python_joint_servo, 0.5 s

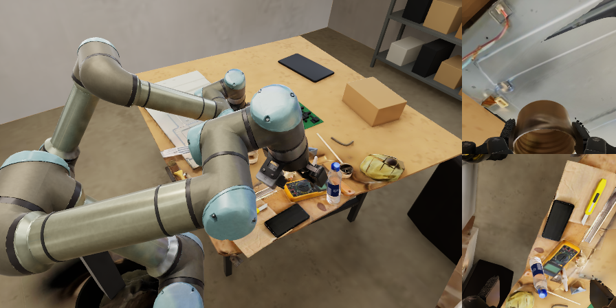R joints 45 -127 111 -95 -71 -41, 368 -356 425, 46 0 -89, -1 100 0, 88. L joints 61 -55 84 -134 -64 -60, 772 171 124, 40 30 -87, -59 81 1, 57. Camera -129 -574 993, 54 47 -69, 65 -76 0
right.servo_j([0.787, -2.224, 1.939, -1.651, -1.248, -0.713])
right.gripper.move(0.088)
left.servo_j([1.072, -0.955, 1.468, -2.338, -1.110, -1.048])
left.gripper.move(0.057)

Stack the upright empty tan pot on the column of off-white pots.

left.servo_j([0.806, -1.091, 1.672, -2.455, -1.138, -0.944])
left.gripper.move(0.018)
